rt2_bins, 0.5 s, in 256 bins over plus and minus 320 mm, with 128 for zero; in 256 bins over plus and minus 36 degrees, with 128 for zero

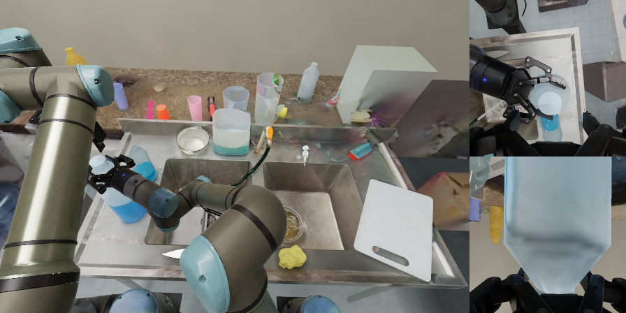R 396 454 325, 49 87 -10, -87 49 0, 70. L 388 439 427, 1 0 -100, 12 99 0, 87. Camera -57 2 951, 63 0 -77, 3 -100 3

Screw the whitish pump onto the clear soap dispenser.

0 114 103 146 127 129 128 1 128 128 128 128 128 128 0
